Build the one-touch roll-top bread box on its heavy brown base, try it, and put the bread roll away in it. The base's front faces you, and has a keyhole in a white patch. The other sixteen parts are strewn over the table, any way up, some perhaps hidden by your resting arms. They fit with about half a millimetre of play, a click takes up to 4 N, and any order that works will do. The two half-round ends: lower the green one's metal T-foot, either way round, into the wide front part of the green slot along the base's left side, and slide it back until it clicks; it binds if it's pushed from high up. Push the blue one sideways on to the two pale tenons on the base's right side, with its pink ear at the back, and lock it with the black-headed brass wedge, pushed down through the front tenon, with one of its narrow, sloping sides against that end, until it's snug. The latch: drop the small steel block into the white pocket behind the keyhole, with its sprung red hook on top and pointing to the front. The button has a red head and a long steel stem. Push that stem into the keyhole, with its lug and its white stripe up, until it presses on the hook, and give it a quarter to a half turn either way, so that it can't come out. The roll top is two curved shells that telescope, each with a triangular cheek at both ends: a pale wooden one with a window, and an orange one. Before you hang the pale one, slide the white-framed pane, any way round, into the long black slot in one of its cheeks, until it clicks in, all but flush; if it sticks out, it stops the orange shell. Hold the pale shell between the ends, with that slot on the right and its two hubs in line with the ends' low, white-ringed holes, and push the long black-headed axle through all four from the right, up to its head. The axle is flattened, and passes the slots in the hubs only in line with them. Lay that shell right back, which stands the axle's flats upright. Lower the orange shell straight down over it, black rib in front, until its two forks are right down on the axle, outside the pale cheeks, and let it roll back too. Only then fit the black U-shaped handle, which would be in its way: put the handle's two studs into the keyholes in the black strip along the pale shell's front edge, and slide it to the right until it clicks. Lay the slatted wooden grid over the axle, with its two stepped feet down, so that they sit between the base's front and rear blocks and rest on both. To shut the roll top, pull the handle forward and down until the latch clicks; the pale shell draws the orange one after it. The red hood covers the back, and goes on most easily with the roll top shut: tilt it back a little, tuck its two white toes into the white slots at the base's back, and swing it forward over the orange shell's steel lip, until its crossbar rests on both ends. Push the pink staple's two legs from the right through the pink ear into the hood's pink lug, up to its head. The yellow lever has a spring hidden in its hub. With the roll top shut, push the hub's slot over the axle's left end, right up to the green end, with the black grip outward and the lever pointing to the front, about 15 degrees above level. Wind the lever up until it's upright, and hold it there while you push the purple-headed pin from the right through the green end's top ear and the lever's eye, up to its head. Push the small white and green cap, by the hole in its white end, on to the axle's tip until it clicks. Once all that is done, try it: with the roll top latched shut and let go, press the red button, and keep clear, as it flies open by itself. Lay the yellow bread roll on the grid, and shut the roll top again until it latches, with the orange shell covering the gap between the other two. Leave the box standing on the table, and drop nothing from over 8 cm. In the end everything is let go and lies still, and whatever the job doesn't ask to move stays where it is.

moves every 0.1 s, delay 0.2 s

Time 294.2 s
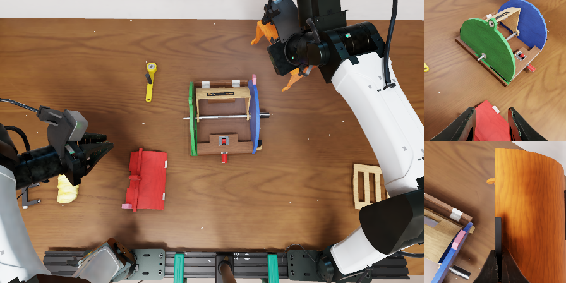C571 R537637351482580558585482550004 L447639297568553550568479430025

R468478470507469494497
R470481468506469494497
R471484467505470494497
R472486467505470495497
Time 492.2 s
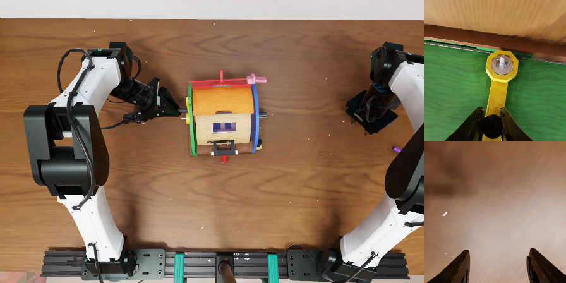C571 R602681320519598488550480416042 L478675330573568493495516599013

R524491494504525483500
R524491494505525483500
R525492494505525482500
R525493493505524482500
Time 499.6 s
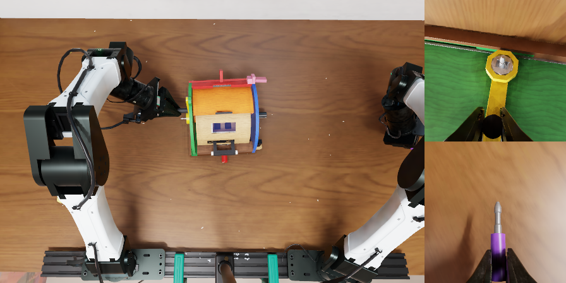C571 R634684308557577472456500410010 L478675330573568493495516599013

hold
R494492505499495503491
R488482510497490506491
R483479517497484510491
R479481524498480512491
R476487523496477515491
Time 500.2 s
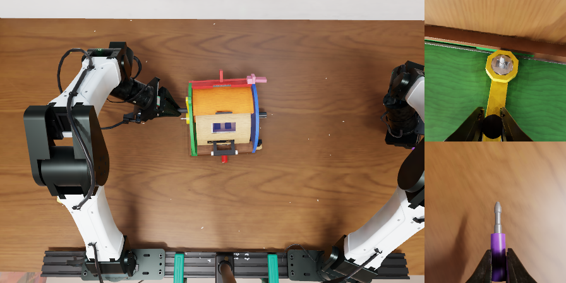C571 R632681308556578472460496409010 L478675330573568493495516599013

R474492521495476516491
R473494521495475516491
R472494521495474515491
R471494521496474515491
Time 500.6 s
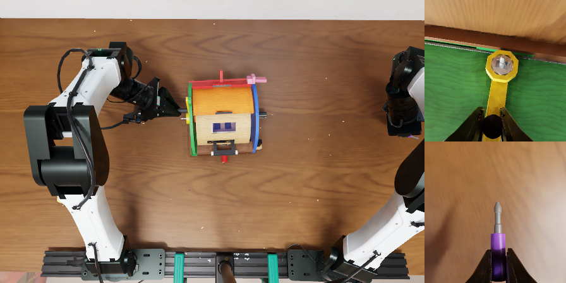C571 R627676314551584480480488403010 L478675330573568493495516599013

R471494521496474514491
R471494520497474514491
R470493520497473514491
R469493518497473514491
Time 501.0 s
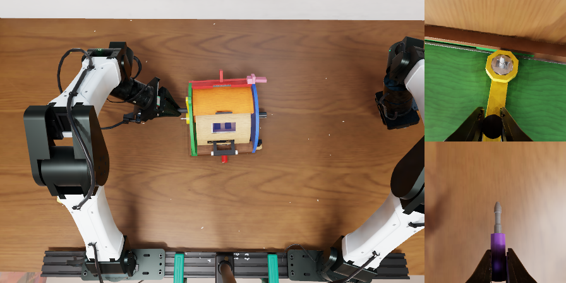C571 R620674319544589486502483402010 L478675330573568493495516599013

R469493519498473513491
R468493518499472513491
R467493518499472513491
R466493517499472513491
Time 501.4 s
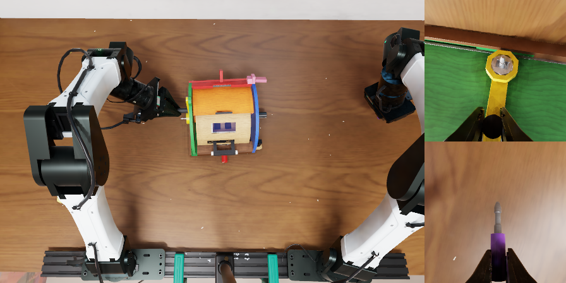C571 R611672325535593493532481407010 L478675330573568493495516599013

R466492517500472512491
R466493516500472512491
R465492515501472512491
R465491515501471512491
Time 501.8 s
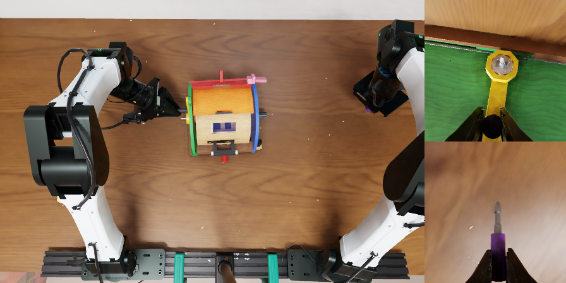C571 R603670329526597499556484419010 L478675330573568493495516599013

R464491514502471511491
R464491514502471511491
R463491513502471511491
R463490513503471511491
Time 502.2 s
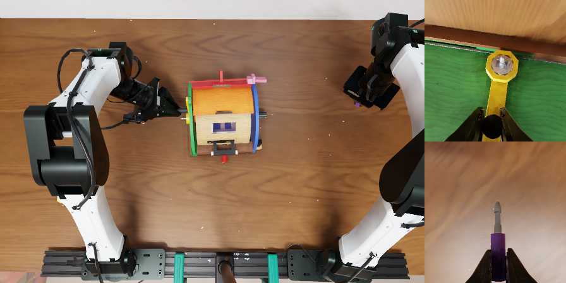C571 R594667333517598505577490437010 L478675330573568493495516599013

R463491512503471511491
R462491511504471511491
R461490510504471511491
R461489509504471511491
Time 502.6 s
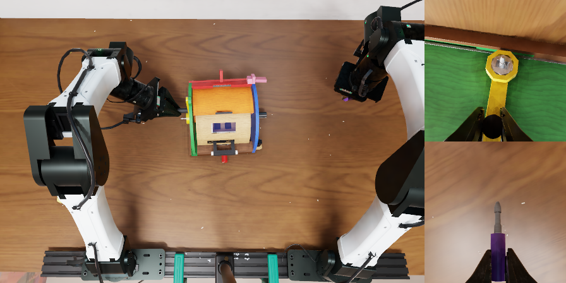C571 R586665336507599509591497459010 L478675330573568493495516599013

R461488509505471511491
R460489509506471511491
R460489507506470511491
R459488506506470511491
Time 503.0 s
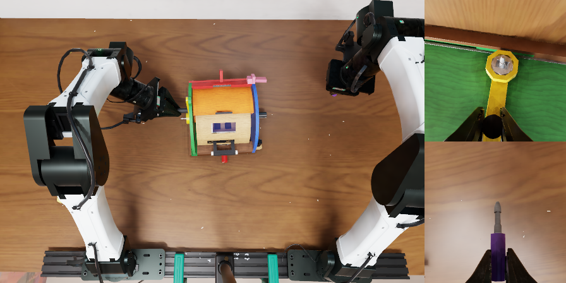C571 R577662338497599513599505485010 L478675330573568493495516599013

R459487506507470511491
R459488506507471511491
R459488504507471511491
R459488503508471511491
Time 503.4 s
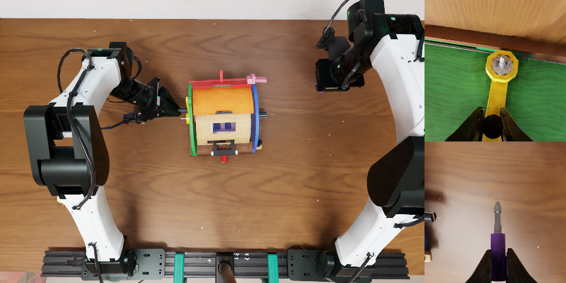C571 R567660339486598514599512512010 L478675330573568493495516599013

R458489503508471511491
R458488502509471511491
R458487502509471511491
R458488501510471511491
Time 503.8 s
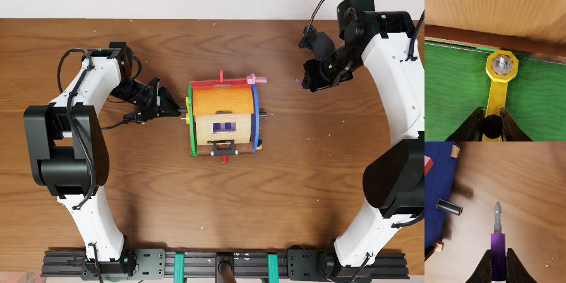C571 R559658340477596515592516535010 L478675330573568493495516599013

R458487501510471511491
R457488500510471512491
R457488500511472512491
R457490499510472512491
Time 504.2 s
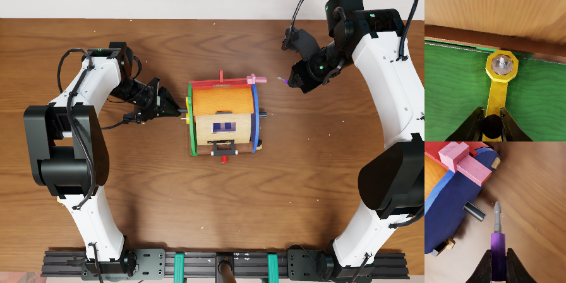C571 R548654340466593515577518561010 L478675330573568493495516599013

R457491498510472512491
R456491497511472513491
R456494496510472513491
R456496495510472513491
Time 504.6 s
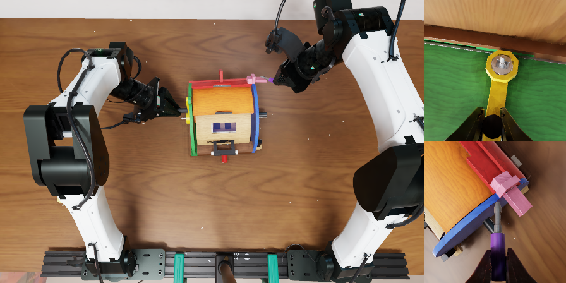C571 R539652339457589514560516578010 L478675330573568493495516599013

R455498494510472513491
R454501494510473513491
R454504492509473513491
R453512489507473513491
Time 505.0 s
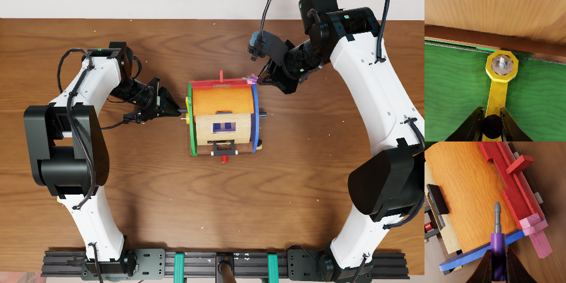C571 R527649338446583512534508594010 L478675330573568493495516599013

R453519487506474513491
R463523488501480510491
R471530486497485508491
R476532488495488507491
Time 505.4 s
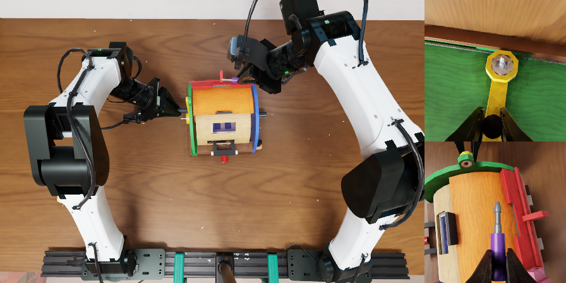C571 R514647337437577509510496599010 L478675330573568493495516599013

R478532488494490506491
R478530488494491505491
R480528489494492505491
R485525490493494504491
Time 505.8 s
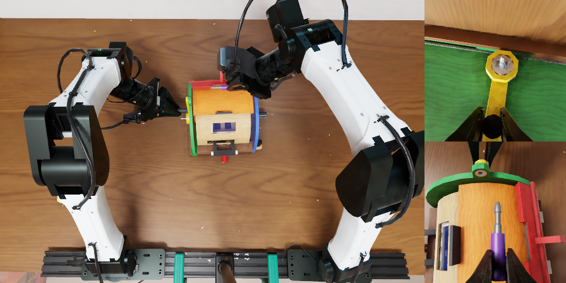C571 R510651335434575505501494600010 L478675330573568493495516599013

R486524491493495504491
R485523492493496504491
R483523491493496504491
R483523490492497504491
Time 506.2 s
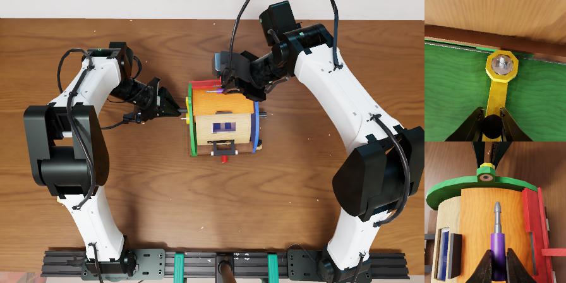C571 R507654334433574503498494600010 L478675330573568493495516599013

R484524490491497503491
R487522491491498503491
R489521492491498503491
R491519493492498503491
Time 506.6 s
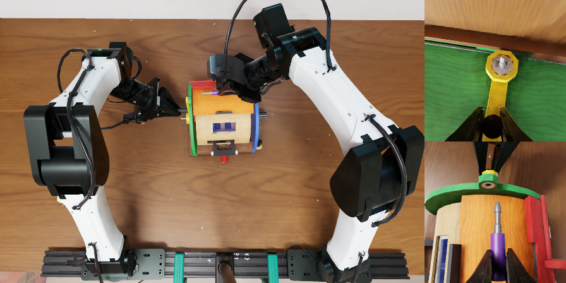C571 R504655334433574503496493600010 L478675330573568493495516599013

R492519493492498503491
R491519493492498503491
R491519493492498503491
R493516493493498503491
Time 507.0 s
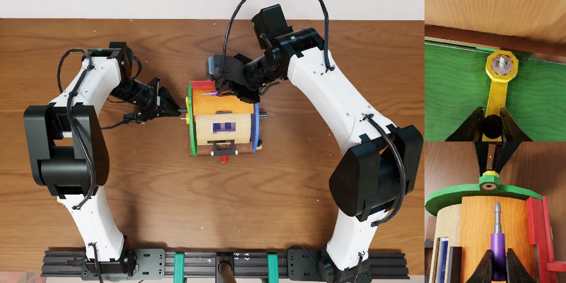C571 R503656333433574502496493600010 L478675330573568493495516599013

R495509495495499502491
R498501498
R499499499
hold
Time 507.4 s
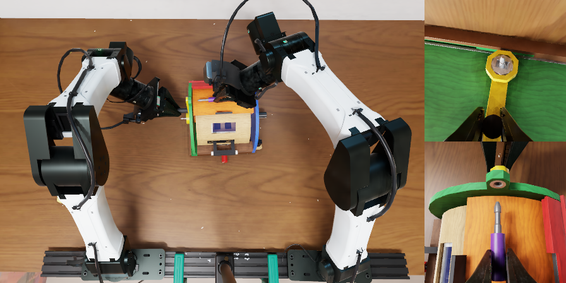C571 R502660332431573496494500600010 L478675330573568493495516599013

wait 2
R498500500
R496500500
R493501500
R492500501
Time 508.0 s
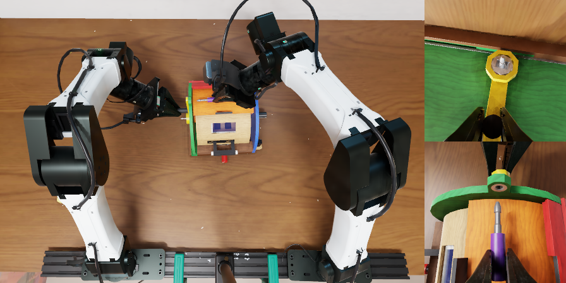C571 R501660331431572496494500600010 L478675330573568493495516599013

R492501501
R495501503
R498499504
R501499505
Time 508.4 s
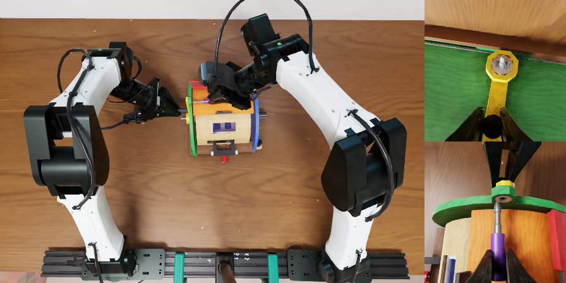C571 R499660331430572495494501600010 L478675330573568493495516599013

R500498505
R500498505
R500498505
R500498505
R501497504
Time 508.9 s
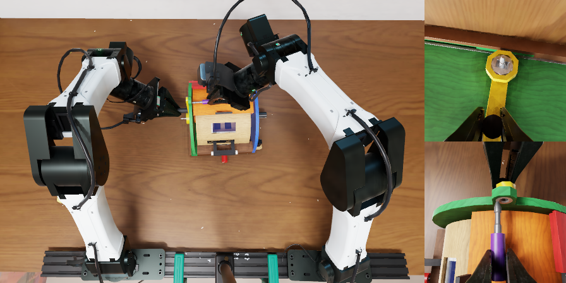C571 R498661330431572494494502600010 L478675330573568493495516599013

R500497503
R501498502
hold
hold
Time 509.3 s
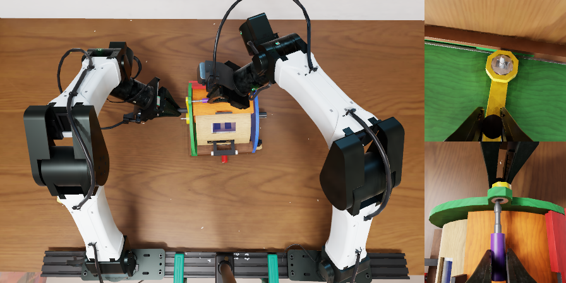C571 R498660331431572495494501600010 L478675330573568493495516599013

hold
R498499500
R495499499
R492499499
R490499499
R490499500
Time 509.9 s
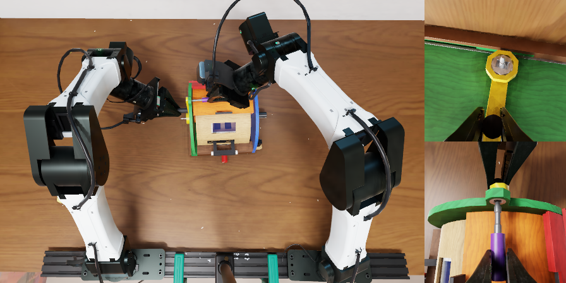C571 R498660332431572496494500600010 L478675330573568493495516599013

R490501499
R492501499
R495501499
R497501499
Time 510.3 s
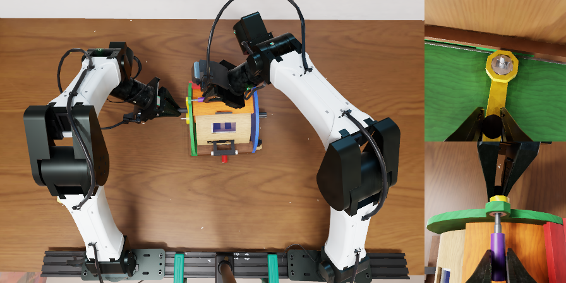C571 R495660332431572496494500600010 L478675330573568493495516599013

R497501499
R497501499
R497500499
R497501499
R497501499
R498501499
R498500499
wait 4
R496500499
R493500499
R492500499500500499491
R489500499
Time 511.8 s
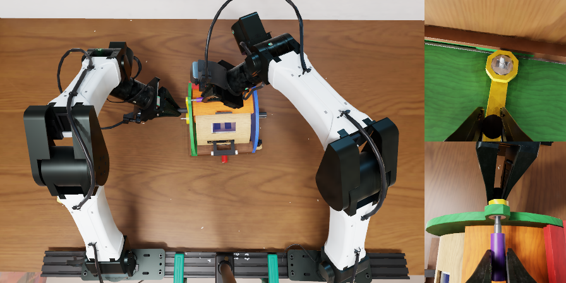C571 R494660332431572496495500600010 L478675330573568493496515599013

R489500499
R495500500
hold
hold
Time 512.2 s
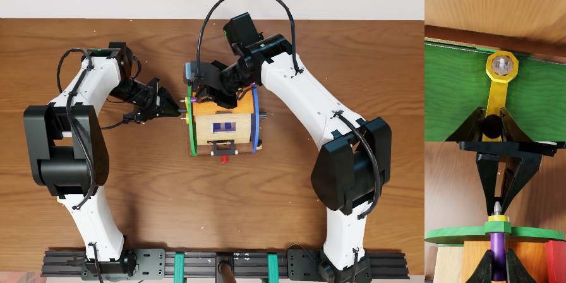C571 R491660331431573496494500600010 L478676330573568493496516599013

hold
hold
L500500500500500500531
L500500500500500500531
L500499500500500500521
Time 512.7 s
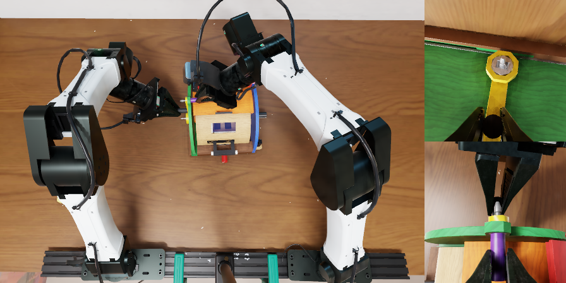C571 R491660331432573496495500600010 L478676330573568493495516599017

L501496500
L502495501
L502495501
L502495501
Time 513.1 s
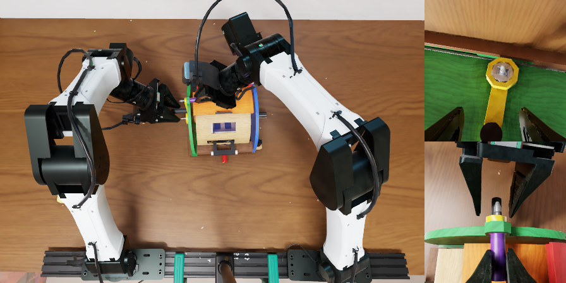C571 R490660331432573496495500600010 L477677330572569492495517598042

L501495501
L501495501
L501495501
L502496501
L501496501
L501496501
L500497501
L500497501
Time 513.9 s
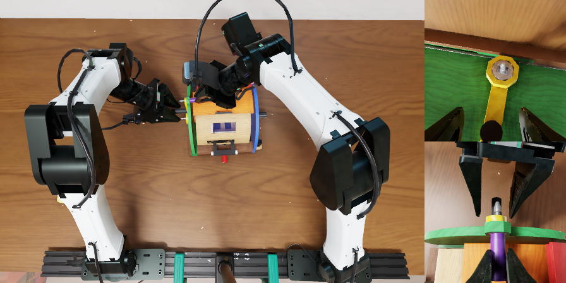C571 R490660331432573496495500600010 L477677330573568492495517598042

L500497501
L500497501
L500497501
L500497501
L500498501
L500498501
L500498501
L500498501
hold
R500500500500501499532
R500500500500501499532
R501501499500501499522
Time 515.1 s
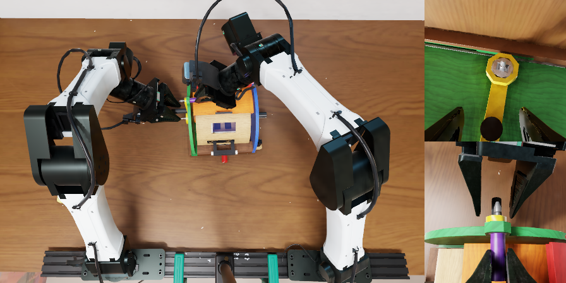C571 R490660331432573496495500600015 L478676330573568492495516599042

R502501499
R503501499
R503501499
R503501499
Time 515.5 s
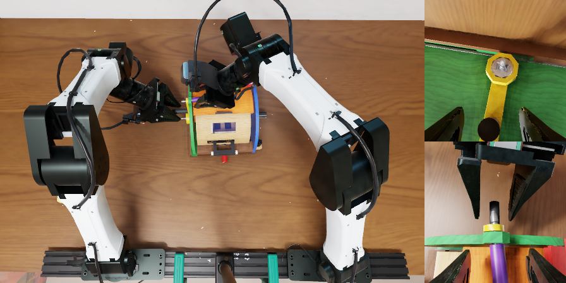C571 R490660332432573497495499600041 L478676330573568492495516599042

R502500500
hold
R501498500
R501497500
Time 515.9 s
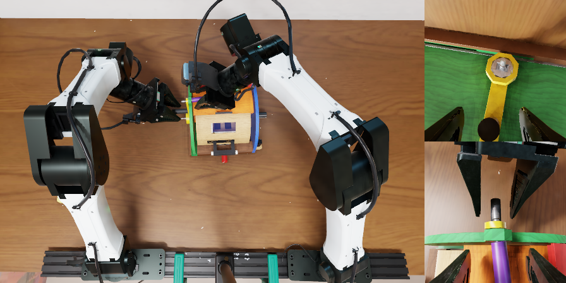C571 R490661331432574496495500600041 L478676330573568492495516599042

R501497500
R500497500
R500496500
R500497500
R500497500
R500497500
R500497500
R500497500
R500498500
hold
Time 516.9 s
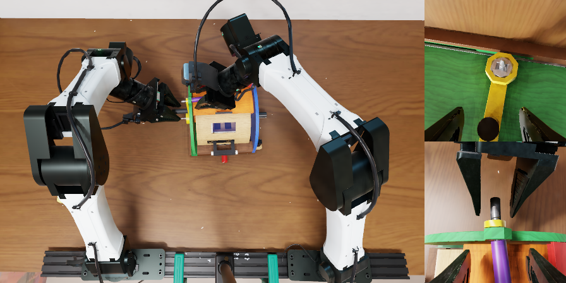C571 R490661331433574497495500600041 L478676330573568492495516599042

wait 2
R505495501 L494495500
R511490502 L490491500
R519481503500500501500 L479485501
R526471507502501502500 L468482503502499501500
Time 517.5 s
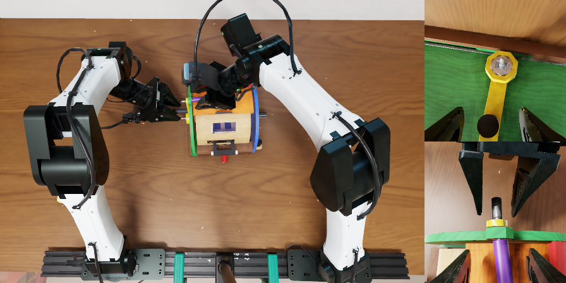C571 R490660331433574497495500600041 L478675331573568492495516599042

R532466510504503504500 L459490506505498504500
R534466509504504505500 L455499506505498506500
R535470506503505506500 L453504503504499508500
R525482504501503505500 L465505501503500507500
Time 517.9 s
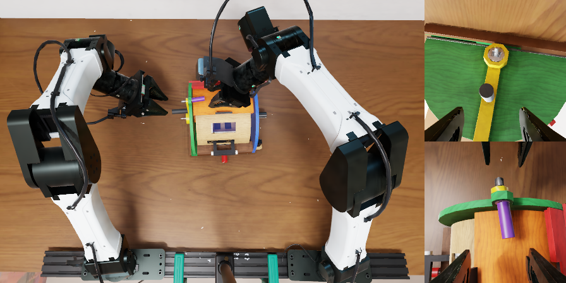C571 R500655331434575497499504600041 L468669332573568496493514599042

R526489499498504504500 L465509499502500507507
R529492495497505504500 L462512496501499508507
R536489495497507504500 L454512497501498509500
R528488497498505504500 L463511496500498507500
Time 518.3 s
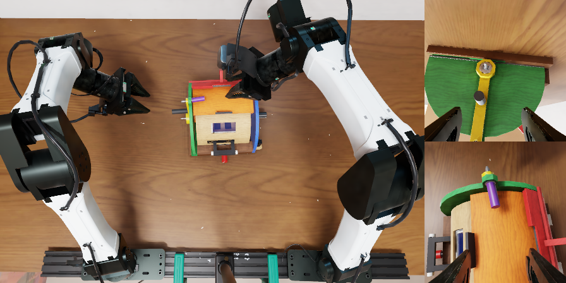C571 R510648332432573502506502600041 L457668334569573501490508599047

R527488495498505505500 L463511495500499508500
R529491492497505505500 L462513492499499508500
R536491491497507505500 L454513491499498509500
R527491494499505505500 L463512492498499507500
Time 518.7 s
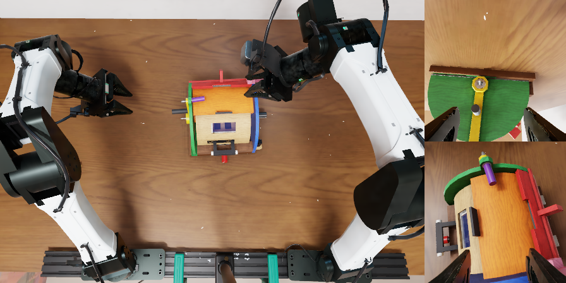C571 R520644331431572507513503599041 L446669334564576506487504599049

R525491491499506506500 L464513490498499507500
R527493487498507506500 L463515488498499508500
R535491486497509506500 L456517485497498509500
R526492490498506505500 L464516487497499507500
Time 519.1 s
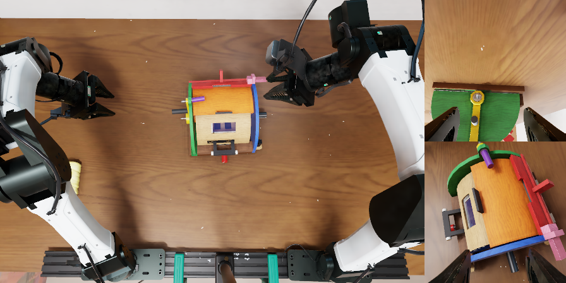C571 R532641328429570512523506597041 L433670333558581510484499599049

R524493488499506506500 L464516486497500507500
R525496484499508507500 L463516484497500507500
R532494481498510507500 L456517482497499508500
R523494487499507506500 L465516484496499507500
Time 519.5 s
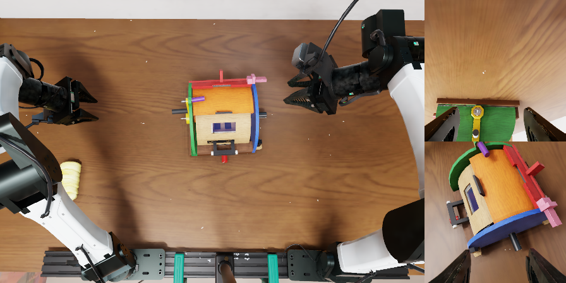C571 R541638324429568517531508595041 L423671330553584512481497598049

R520495486500507507500 L466517483496499507500
R522499481499509508500 L464518481495499507500
R528498476498512508500 L458519476495499507500
R520496484500508507500 L466518480495499506500
